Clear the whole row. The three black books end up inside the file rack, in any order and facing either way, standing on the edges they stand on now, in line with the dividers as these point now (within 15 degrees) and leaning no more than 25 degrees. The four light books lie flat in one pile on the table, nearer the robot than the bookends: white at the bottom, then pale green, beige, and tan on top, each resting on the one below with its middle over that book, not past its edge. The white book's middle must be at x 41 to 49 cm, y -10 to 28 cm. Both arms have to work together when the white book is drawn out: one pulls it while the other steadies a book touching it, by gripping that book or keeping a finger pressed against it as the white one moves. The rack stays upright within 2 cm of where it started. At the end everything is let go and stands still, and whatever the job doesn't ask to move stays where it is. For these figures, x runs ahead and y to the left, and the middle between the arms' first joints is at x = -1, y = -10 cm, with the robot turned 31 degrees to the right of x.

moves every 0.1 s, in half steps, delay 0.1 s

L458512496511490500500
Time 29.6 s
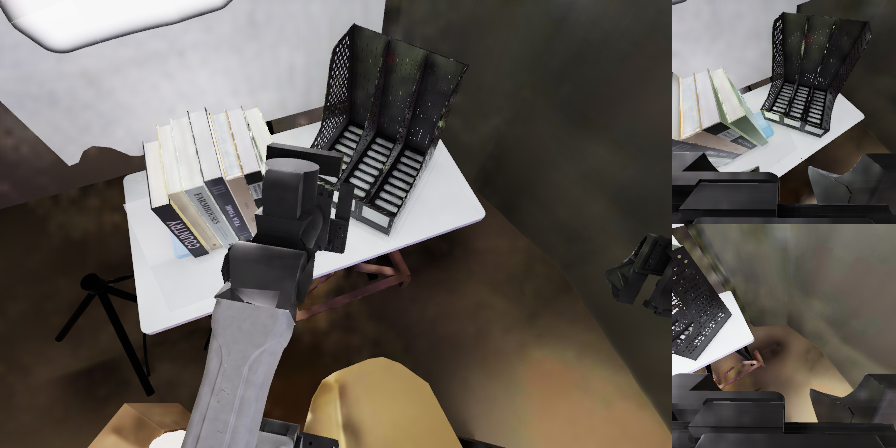C563 R615631298515566573598500480073 L492631323514566574598501481075

L416524488521480502500
L382548472523474503500
L377572463515474506500
L384580466513478505500
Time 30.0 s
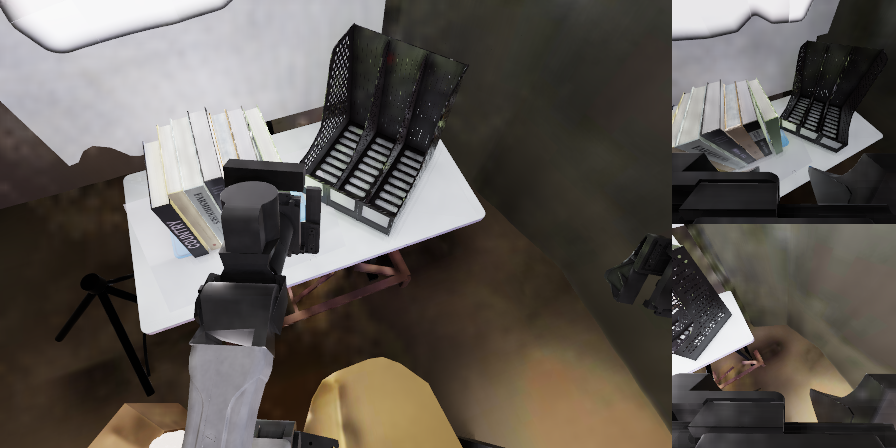C563 R615631298515566573598500480073 L475630323500549587600503498075

L388582468513480505500
L390580469514482504500
L394580468514482502500
L398582468515484500500
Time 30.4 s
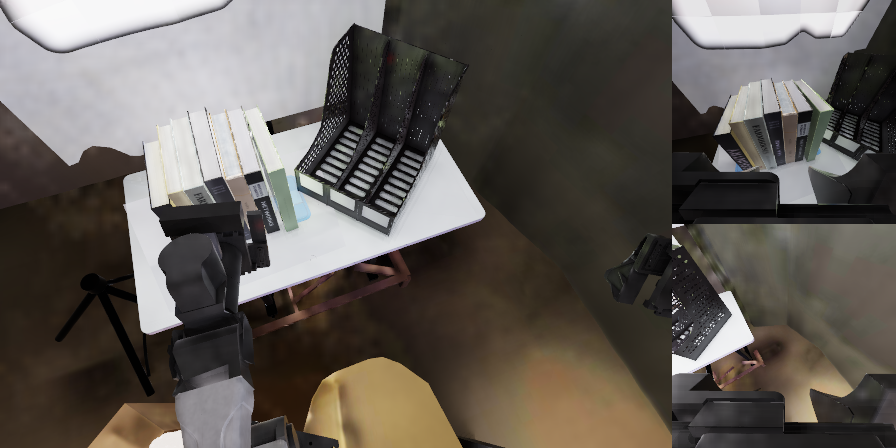C563 R615631298515566573598500480073 L452636320483533593598505517075

L401586467513484499500
L411586475512486497500
L419592486508488492500
L454594502497496488500
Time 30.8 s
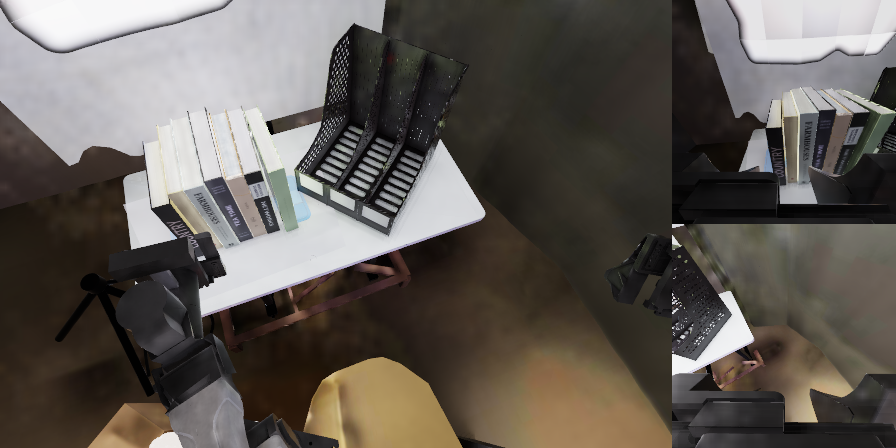C563 R615631298515566573598500480073 L432639318468514594595507531075

L483588515489502485500
L504568510490504487500
L508552501491504490500
L510542496493502491500
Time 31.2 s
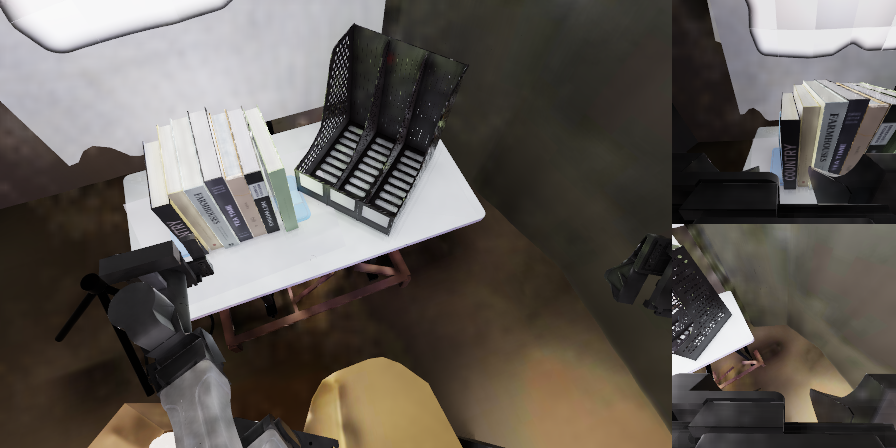C563 R615631298515566573598500480073 L428645320468516593595505532075

L511544494491502490500
L511544494491502490500
L509544493490502492500
L509540493492502492500
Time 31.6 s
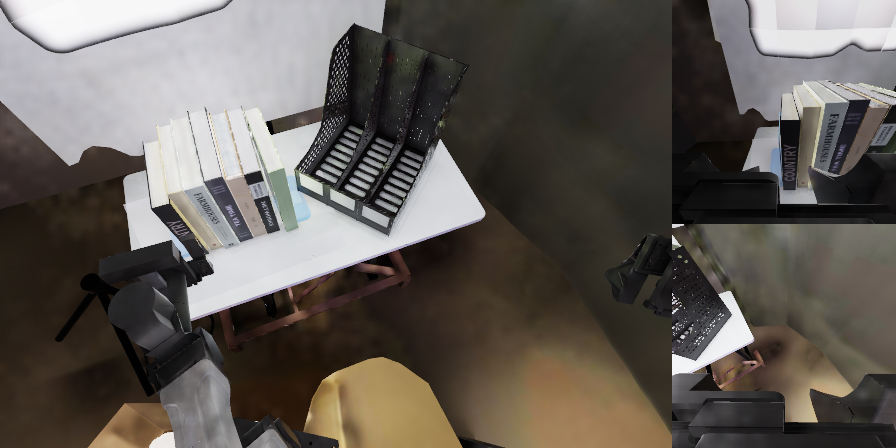C563 R615631298515566573598500480073 L428646320468517593595503532075

L509530495493502495500
L506514496
hold
hold
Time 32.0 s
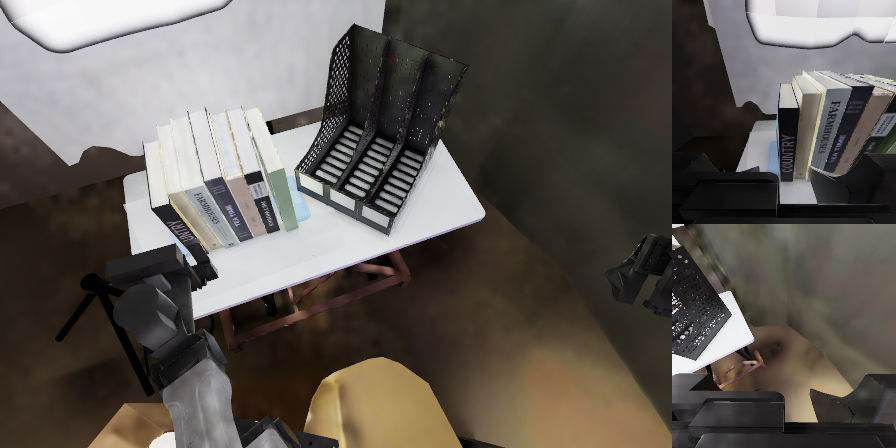C563 R615631298515566573598500480073 L429650320469520593595502531075

hold
L493506523
L483512545
L477508560
L472484566506496502500
L467458568510494507500
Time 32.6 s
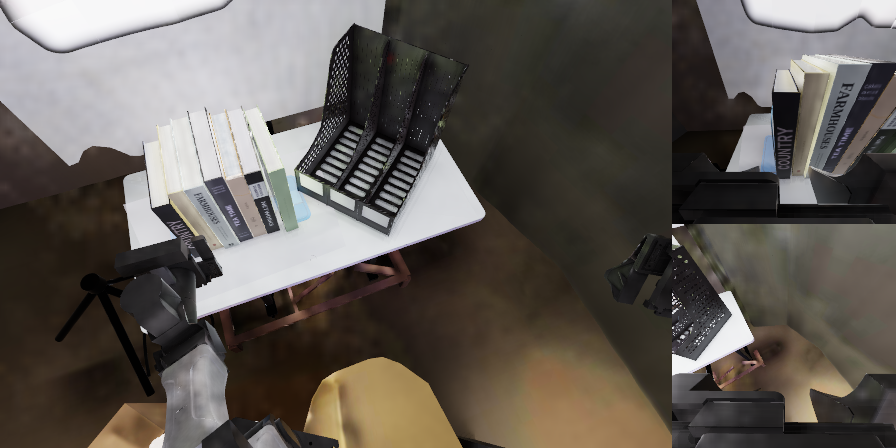C563 R615631298515566573598500480073 L429657325473525593596500528075

L467456564510494507500
L471464549508494506500
L476466542508494506500
L479466539507494505500
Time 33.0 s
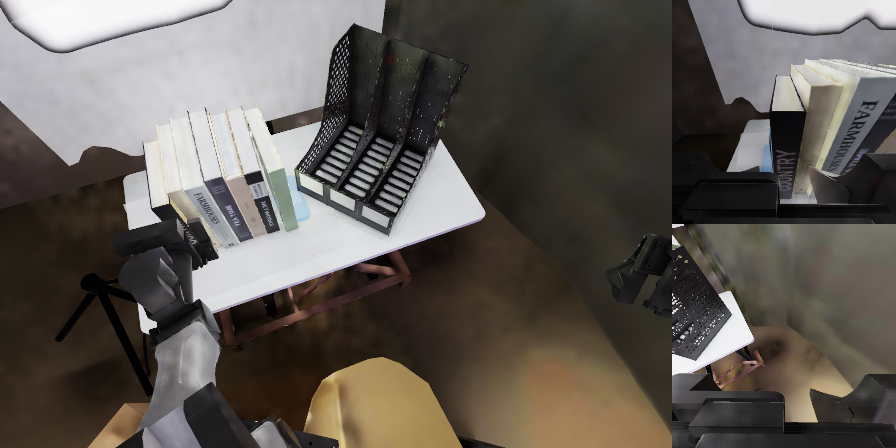C563 R615631298515566573598500480073 L426656332472524593596500529075

L478464541508494506500
L480464533508494506500
L481466525508496506500
L483466521508496506500
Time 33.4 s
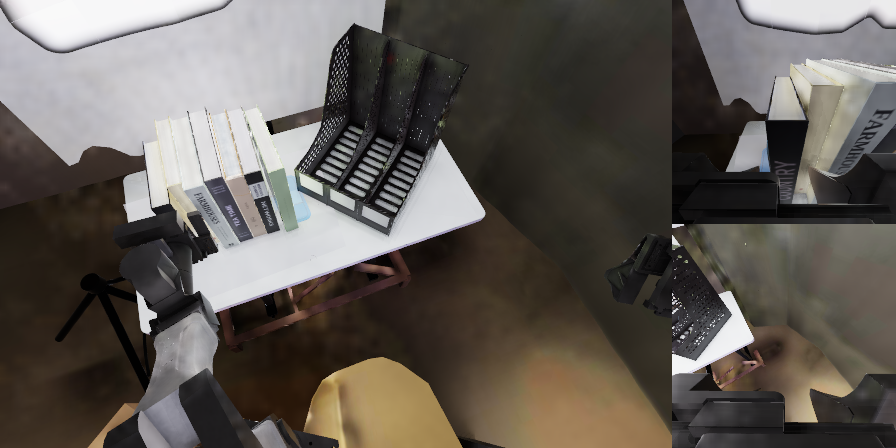C563 R615631298515566573598500480073 L426656334472524593596500529075

L483464521508496506500
L483466519508496506500
L483466519508496506500
L487470516507496505500
L491478511505496504460
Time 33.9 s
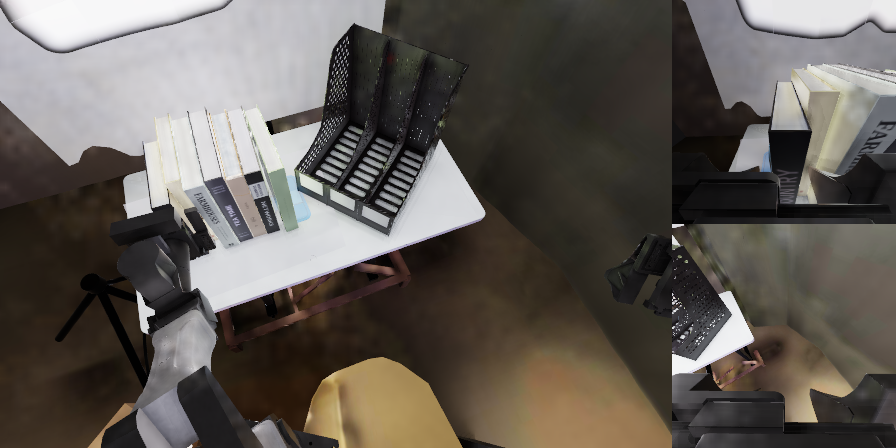C563 R615631298515566573598500480073 L424653336470521593595501530075

L496490505501498503460
L499498502500500500460
L498502499498500499463
L501502498498500499471
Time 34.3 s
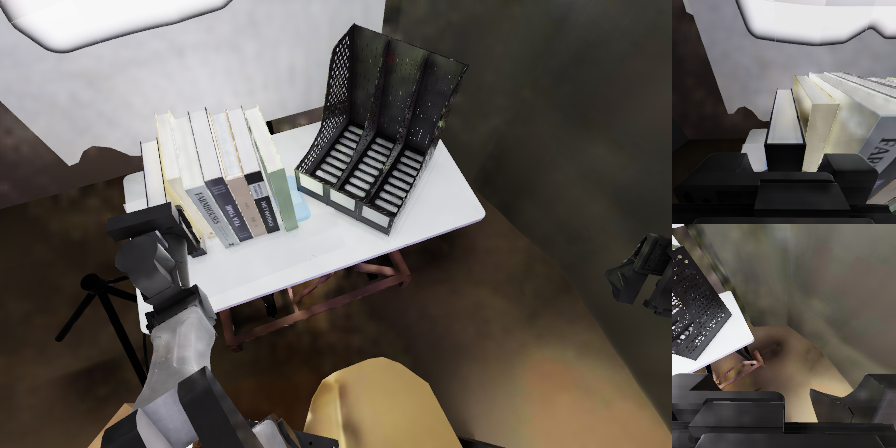C563 R615631298515566573598500480073 L424652337469520593595501531029

L501502498500502500472
L503502499500502500472
hold
L497490497
L495478496
L497478497
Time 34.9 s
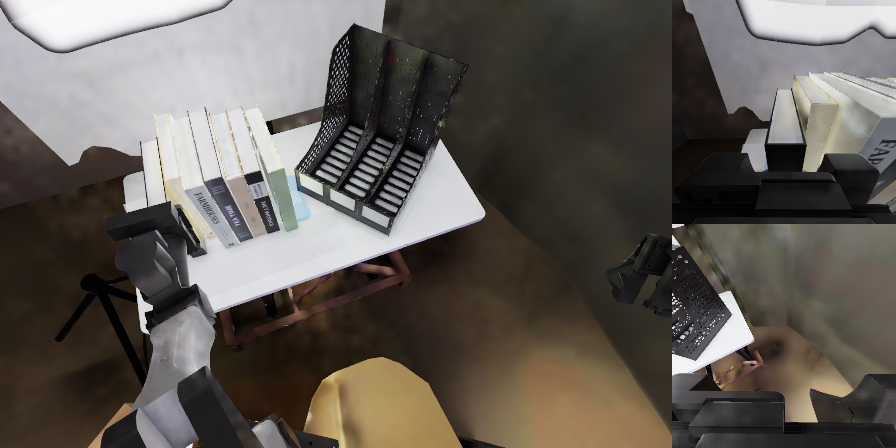C563 R615631298515566573598500480073 L423651337469521593595501531029

L502482496
L502482494
L502482494
L502482494
L502482494
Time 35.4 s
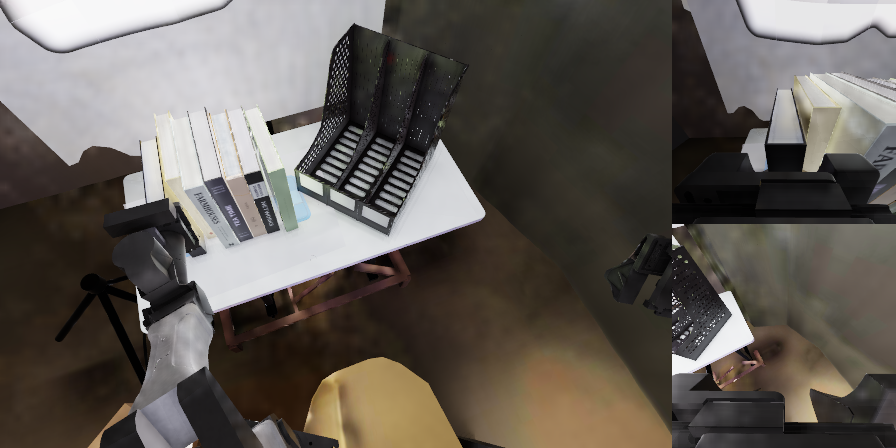C563 R615631298515566573598500480073 L423651337469522593595501531029

L502484496
L501484498
L500486500
L500488500
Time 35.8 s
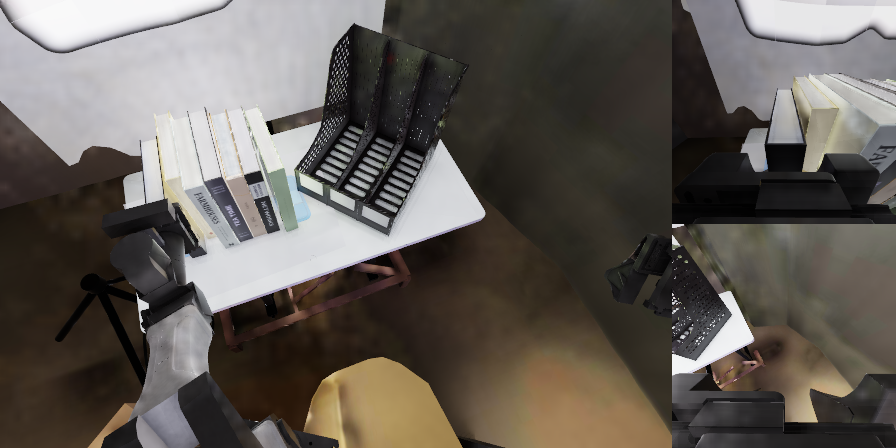C563 R615631298515566573598500480073 L424650337470522593595501530029

L498494499
hold
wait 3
L511486463
L525474426
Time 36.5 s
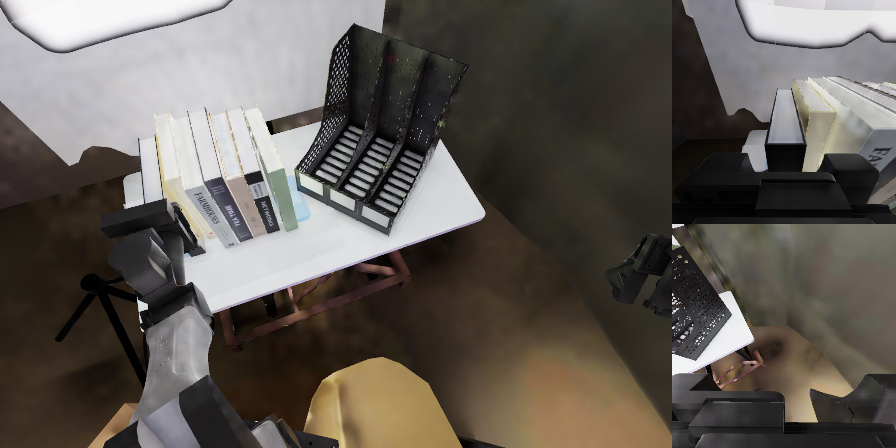C563 R615631298515566573598500480073 L424648336470520593595501531029

L535468396
L541476392
L543486392494502498490
L545492393494504498490
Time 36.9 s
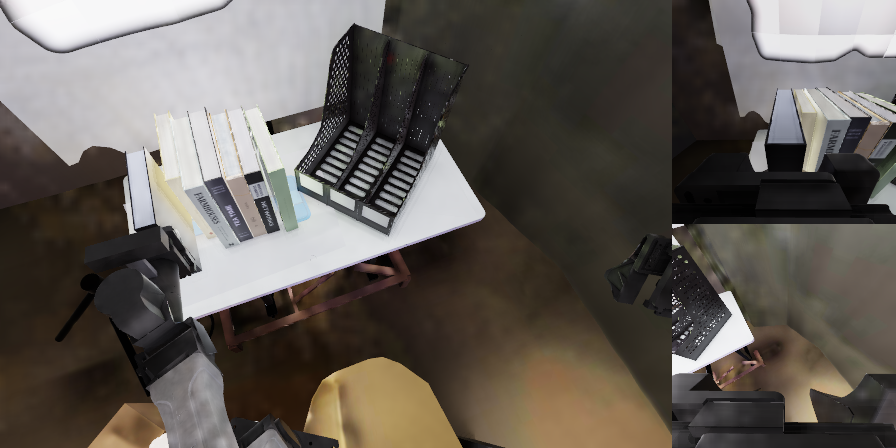C563 R615631298515566573598500480073 L429639318467518593594501533029

L544490395494506498490
L545488399496506498490
L559486412496512498490
L571480424496516498490
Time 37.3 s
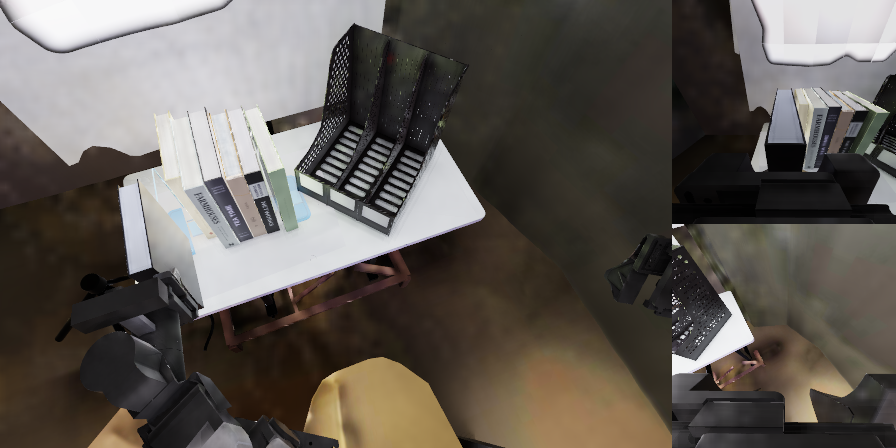C563 R615631298515566573598500480073 L435633298465519592594502535029

L594468472498526499490
L610442518504534502490
L620424544506536502490
L614432544502528496490
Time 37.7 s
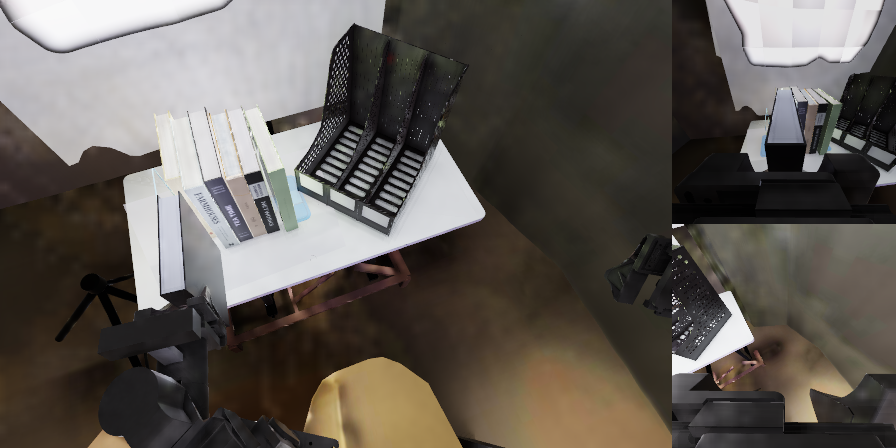C563 R615631298515566573598500480073 L455626297485518597599503515029

L598442541499516493490
L587446541497508492490
L580458551494506493490
L579466559494506493490
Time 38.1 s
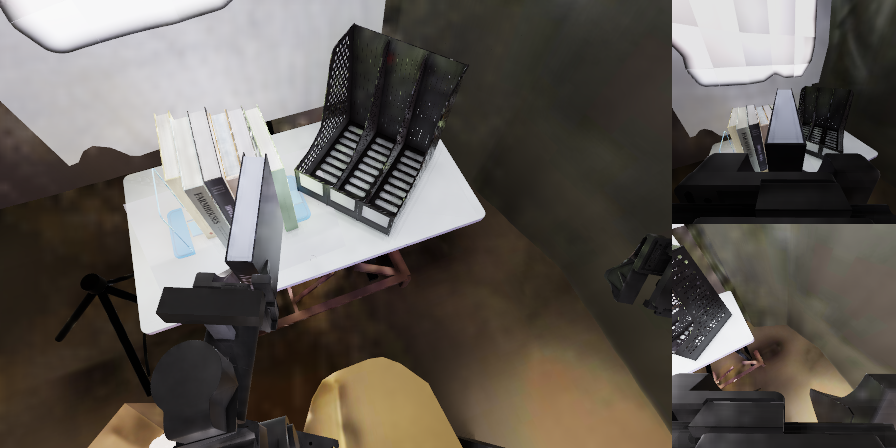C563 R615631298515566573598500480073 L477615303508516598600502492029

L580474573493510495490
L586476580495516496490
L592486586497524497490
L599496589496530498490
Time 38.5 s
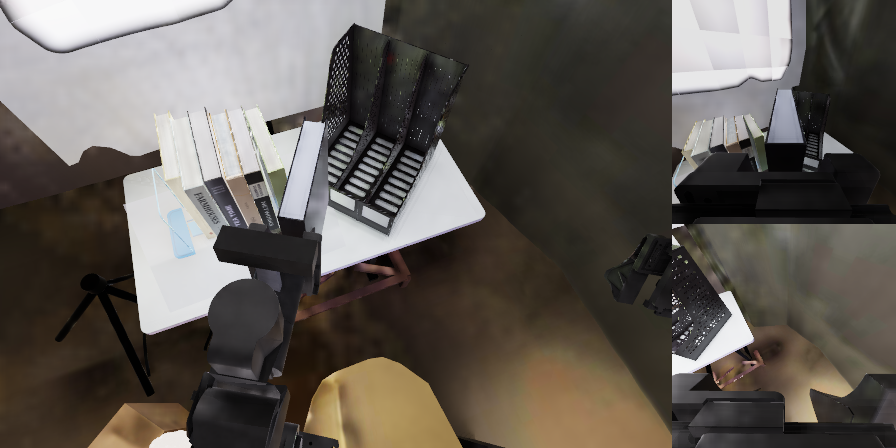C563 R615631298515566573598500480073 L493612316521517596598501479029

L605502592496536498490
L613498591496542498490
L614498596498540499490
L615500598498536499490
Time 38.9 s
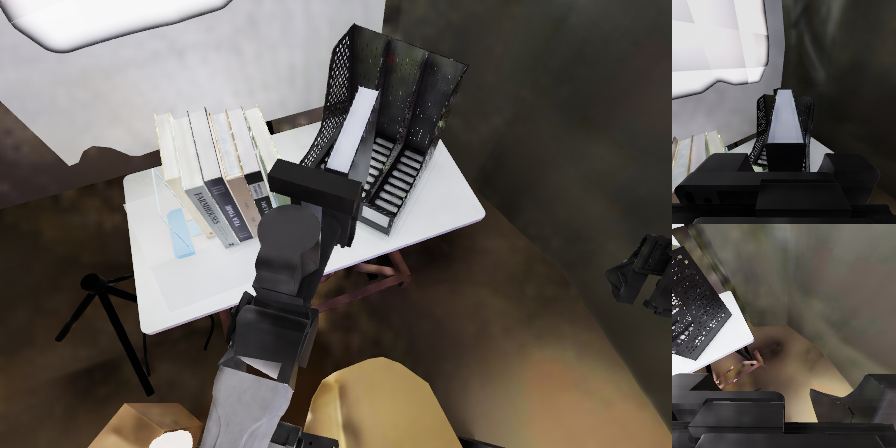C563 R615631298515566573598500480073 L508612332537517591593500462029

L607502606497528501490
L599504611497520501490
L590504616499512502490
L585508618499506502490
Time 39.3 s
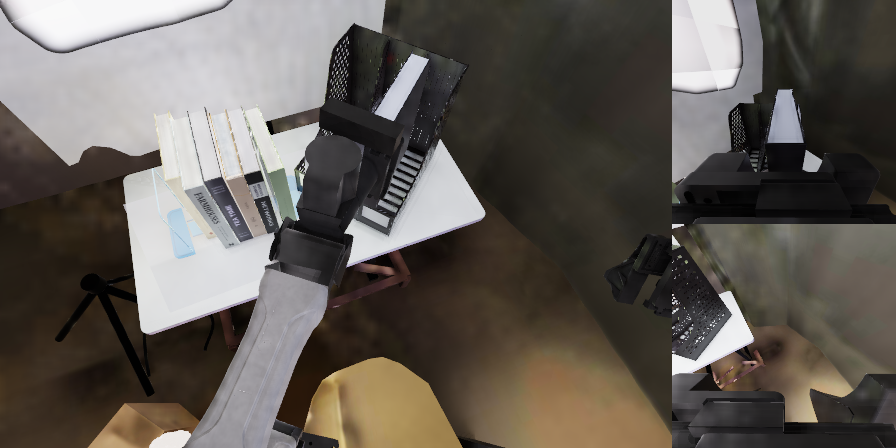C563 R615631298515566573598500480073 L521611348547518587588500453029

L570542601
L558578583
L536620550495500502490
L522646531492498503490
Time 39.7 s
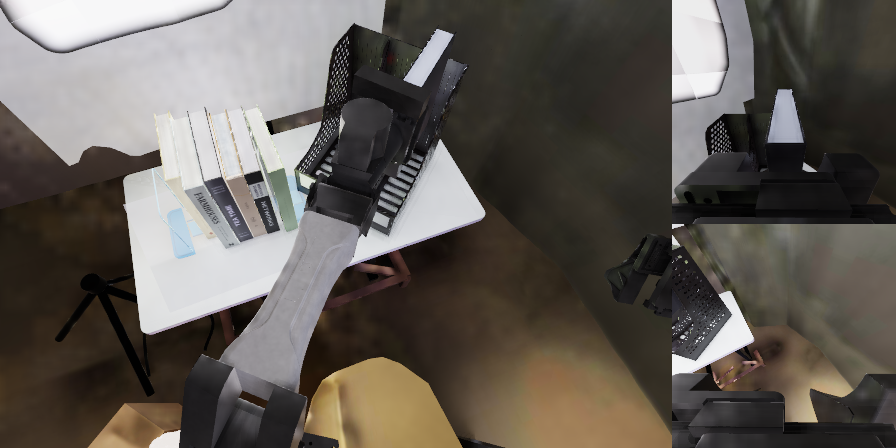C563 R615631298515566573598500480073 L532616365550512586586501449029

L512670512487498505490
L511694505482498507490
L508688501479498509490
L506668496479498509490
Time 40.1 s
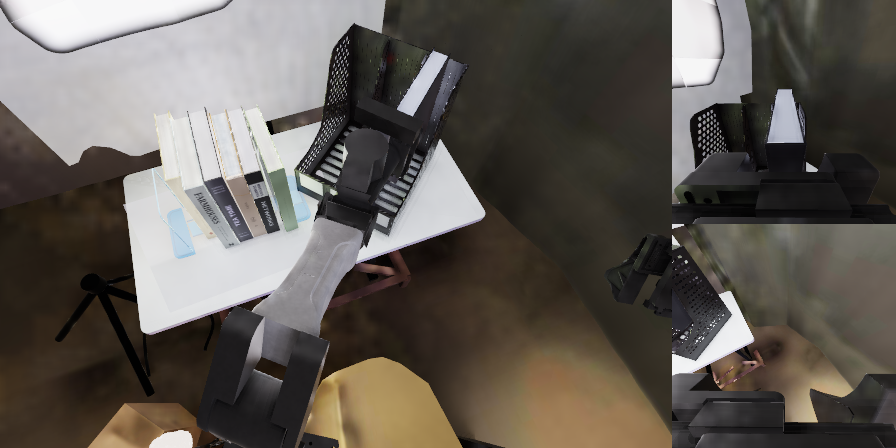C563 R615631298515566573598500480073 L533634367550511586586501449029

L507626494484498506490
L507594494487498505490
L507574494488498503490
L505566493488498503490
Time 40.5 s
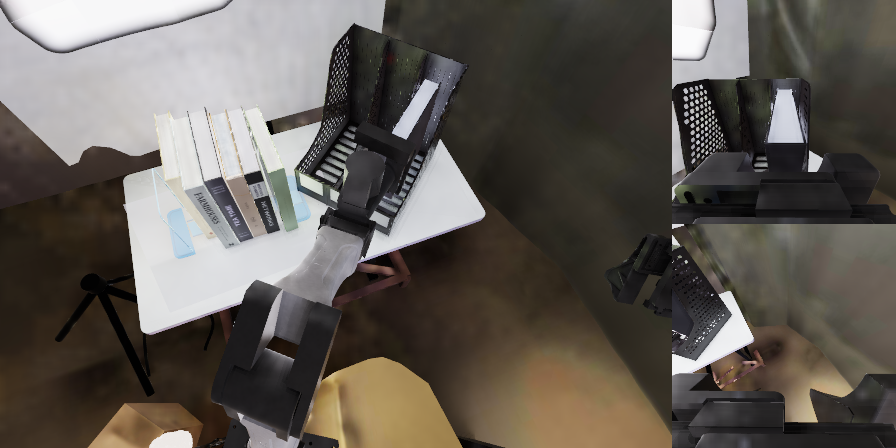C563 R615631298515566573598500480073 L533643367550513586586501449029

L506566492487498505490
L506566492487498505490
L506566492487498505490
L506566492487498505490
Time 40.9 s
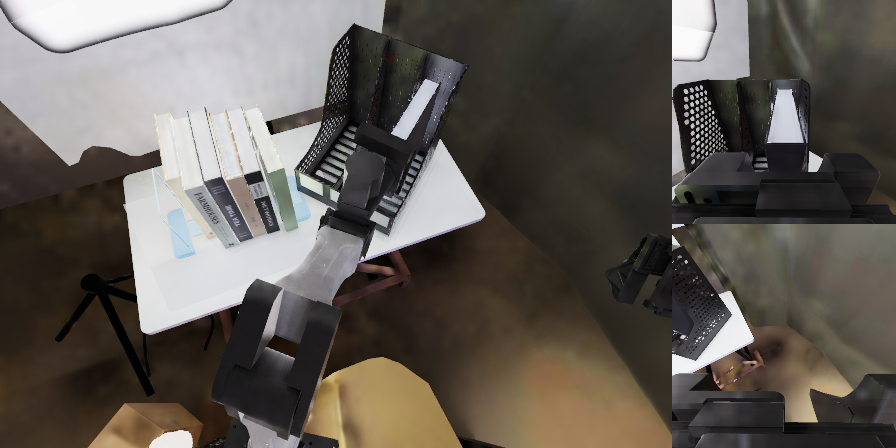C563 R615631298515566573598500480073 L533643367550512586586501450029

L505558493487498505490
L502534496492498503490
L500508500
hold
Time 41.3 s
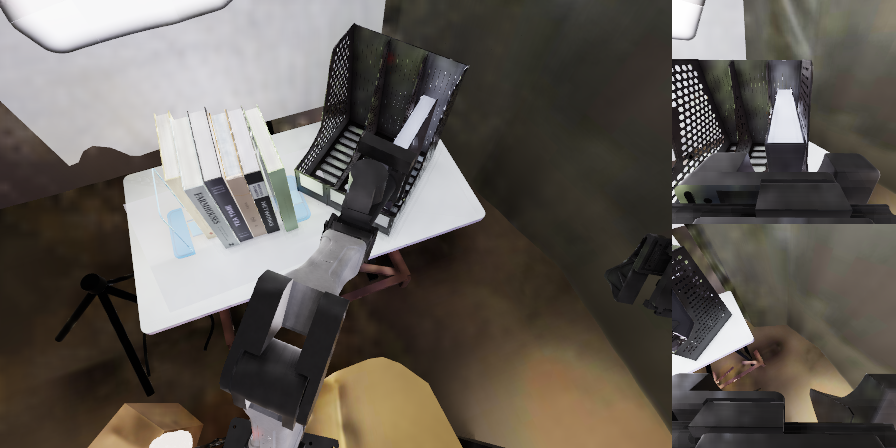C563 R615631298515566573598500480073 L533651366549518585587500450029

hold
L498498499500500500524
L498498499500500500524
L498498499500500500523
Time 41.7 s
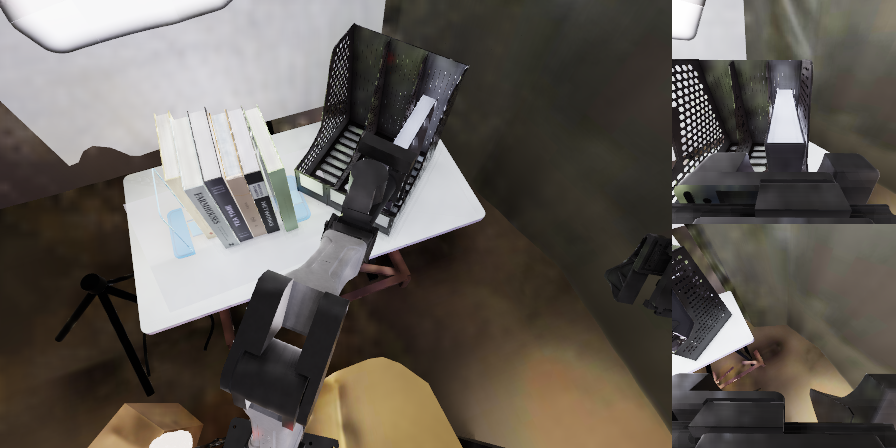C563 R615631298515566573598500480073 L533651366549518585587500450049

hold
hold
hold
hold
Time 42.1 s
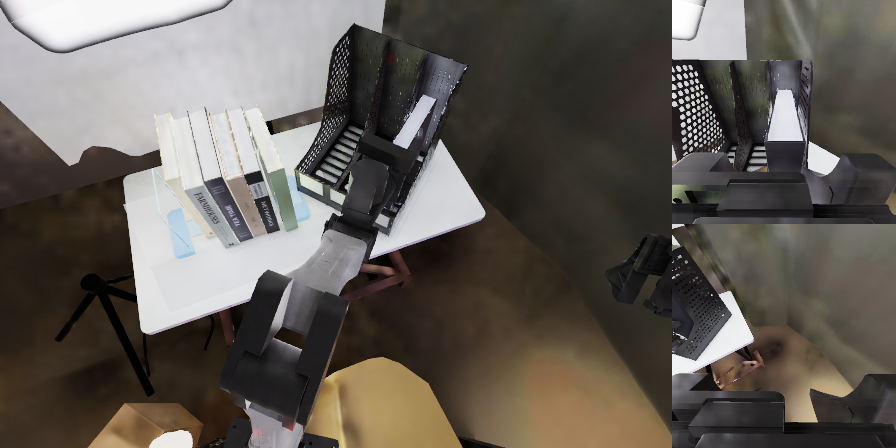C563 R615631298515566573598500480073 L533651366549518585587500450052

hold
L484492471
L469484446
L454468418
L448446411
L436438406505496498500
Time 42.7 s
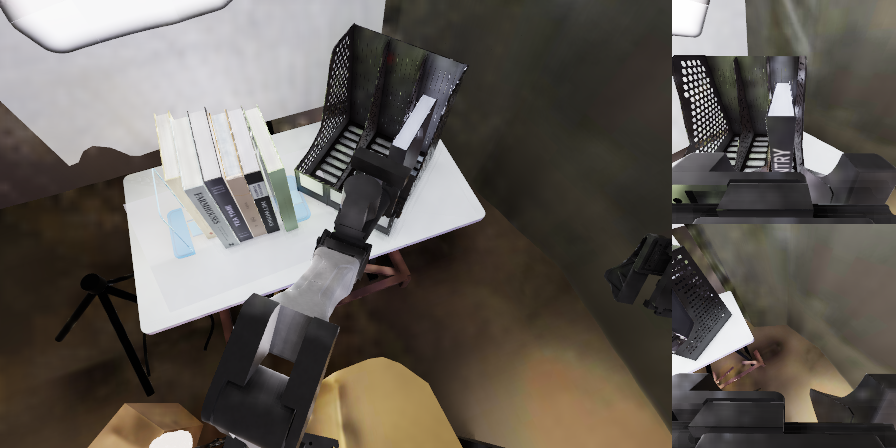C563 R615631298515566573598500480073 L528649354548520585587500451052

L430442403503494497500
L416460421501476498510
L405472443501460498510
L397492465499446497500
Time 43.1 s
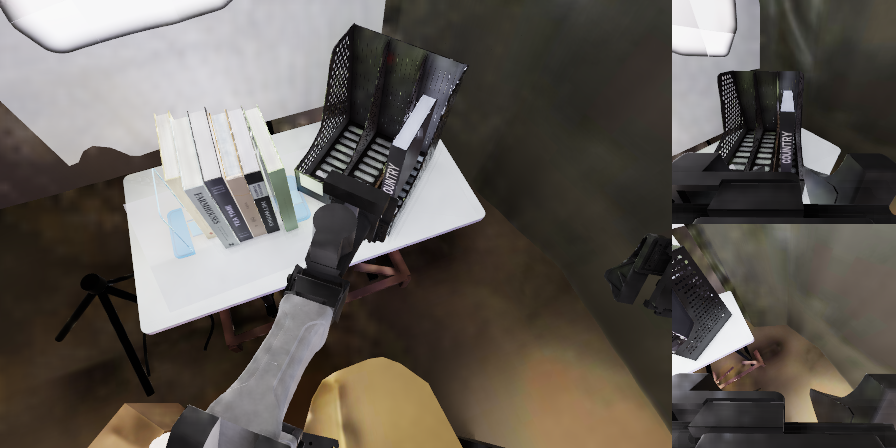C563 R615631298515566573598500480073 L516640339541518589591500458064

L389506481497436497500
L376518485494430498500
L365524480494426498500
L355530474497428497500
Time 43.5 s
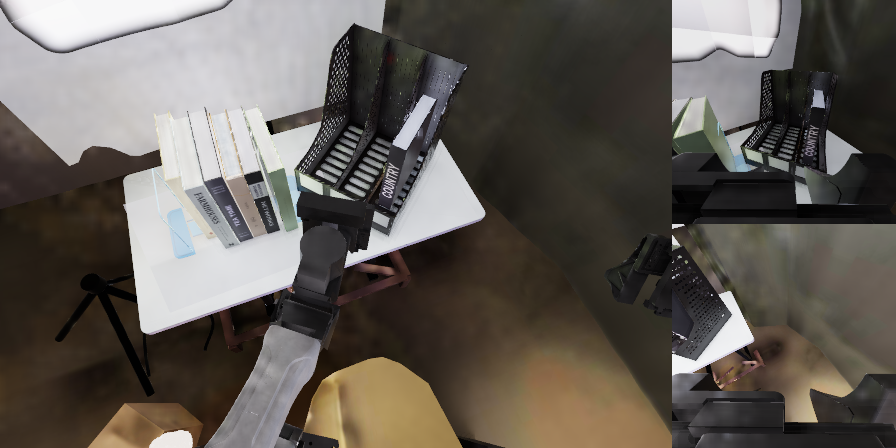C563 R615631298515566573598500480073 L500641336512520597599500488062

L349534467499430497500
L355540469499438497500
L365536476501444498500
L405526499501462498500
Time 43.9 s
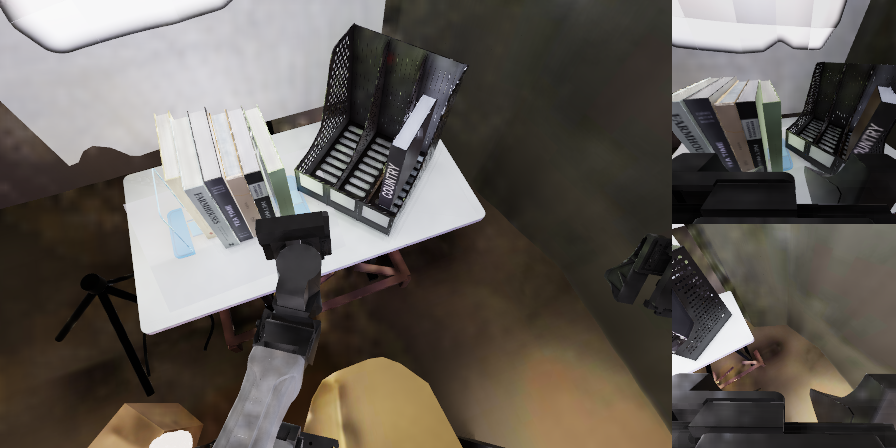C563 R615631298515566573598500480073 L477647332480520596598500521062

L440522518501478498500
L474520520498492499500
L489516511
L497502507
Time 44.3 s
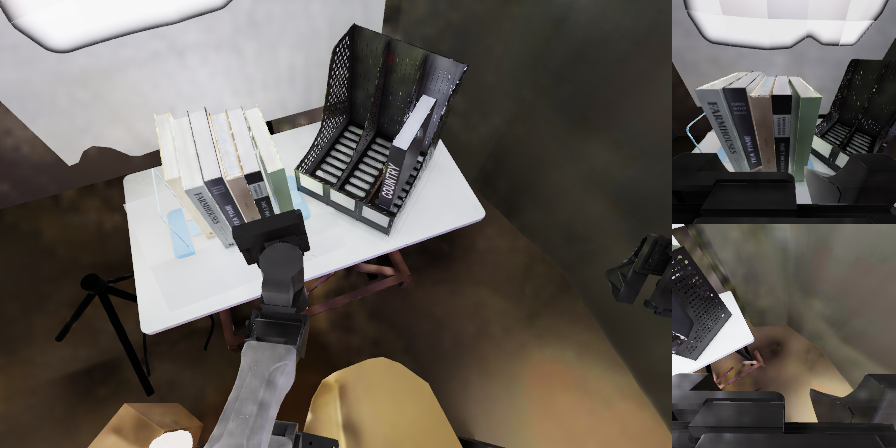C563 R615631298515566573598500480073 L470650333471520593595500530062

L497500507
L497500507
L499500508
L500498506
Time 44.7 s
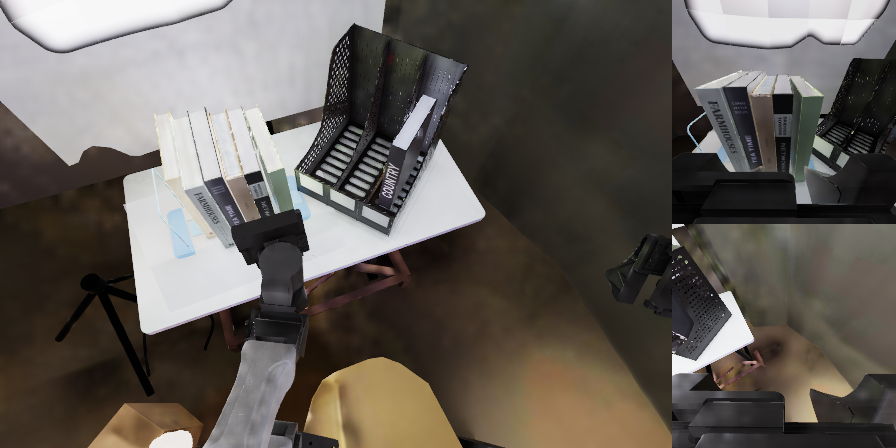C563 R615631298515566573598500480073 L469650333470521593595500530062

L502496505
L500494504
L502494505
L502494505
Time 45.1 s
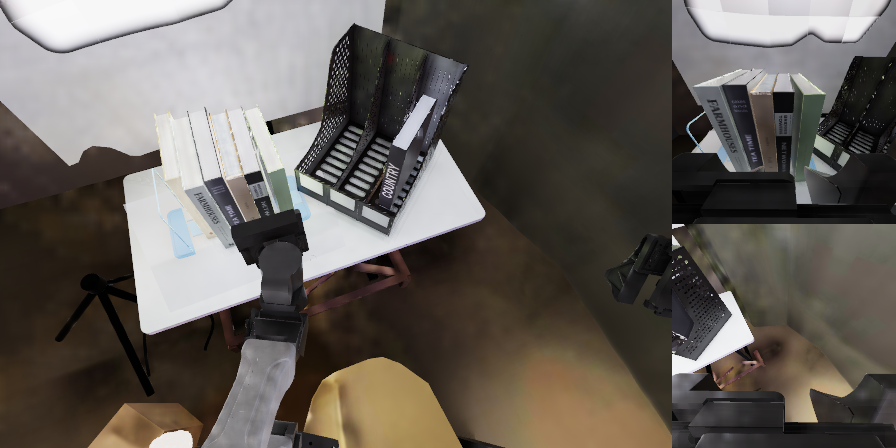C563 R615631298515566573598500480073 L469651333470521593595500530062

L503492503
L501492503
L501492503
L501494503
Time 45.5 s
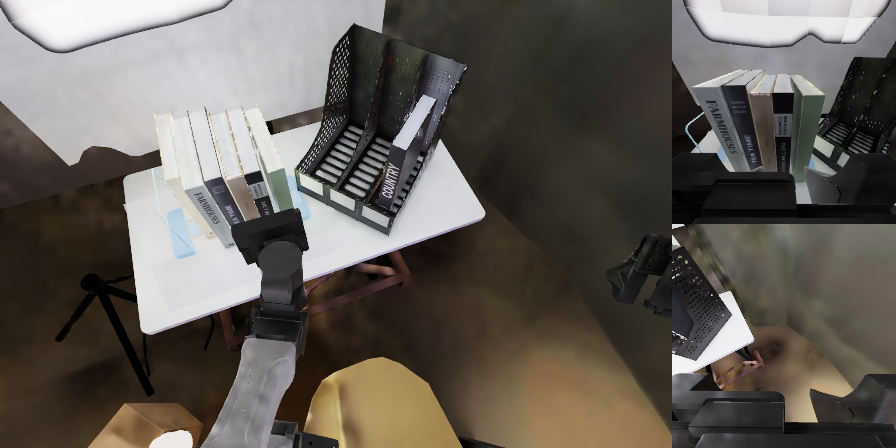C563 R615631298515566573598500480073 L469651333470521593595500530062

L500496500
hold
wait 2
L494506524
L487512547
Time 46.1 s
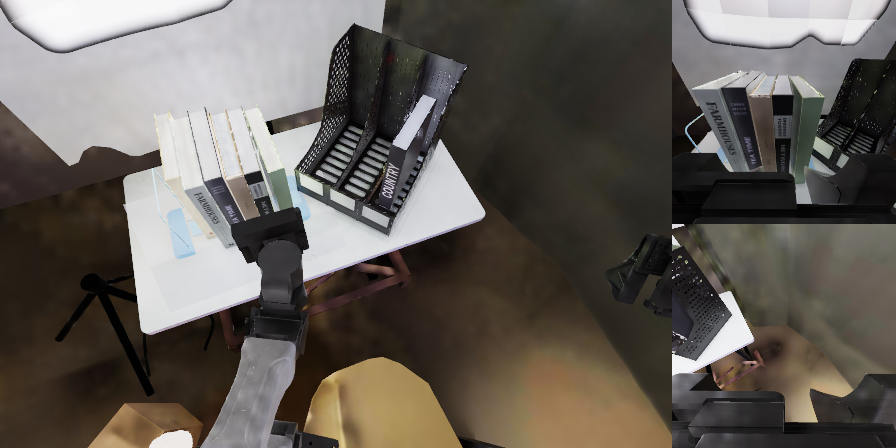C563 R615631298515566573598500480073 L469650334471520593595499530062

L483514560
L485516557
L491508537
L493504532
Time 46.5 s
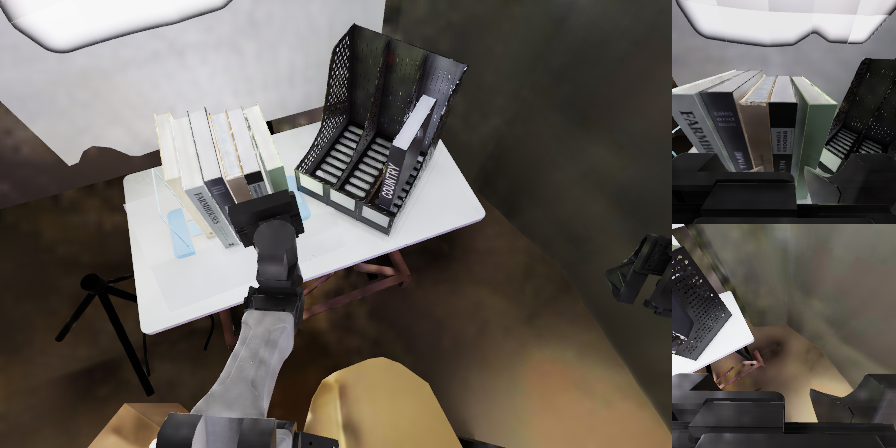C563 R615631298515566573598500480073 L467651344470520593595498531062

L492504529
L490506533
L493506523
L492506518
